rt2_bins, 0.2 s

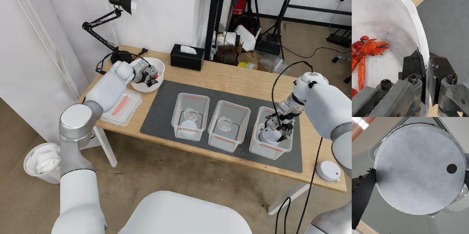R 610 -278 114, -5 5 -100, 73 68 0, 80. L 827 339 81, 63 -26 -73, -63 -72 -29, 7. Camera 37 7 924, 56 16 -81, 26 -97 -1

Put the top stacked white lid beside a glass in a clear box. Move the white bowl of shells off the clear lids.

0 127 128 100 128 128 128 156 128 128 125 128 128 128 254
